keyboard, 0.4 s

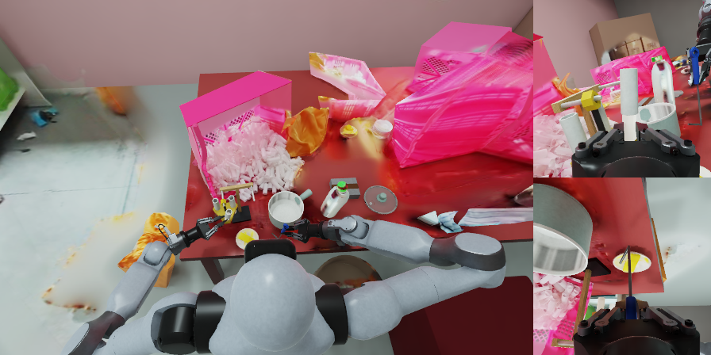R 68 1086 476, -80 56 21, -21 7 -98, 15. L -161 1082 536, 84 6 54, 51 26 -82, 16. Camera 1256, 0 83 56, 100 0 0

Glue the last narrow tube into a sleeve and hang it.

R> x15 L> a6 f5 w5 k10 l10 x16
